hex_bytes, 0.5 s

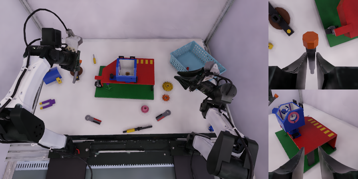R 214 584 384, -79 -13 60, 60 1 80, 25. L -284 624 453, 22 82 54, 93 0 -38, 14. Camera 837, 1 88 47, 100 -1 0

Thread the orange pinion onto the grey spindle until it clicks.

800800800800800800B58A088F968A79E9E5892FFF
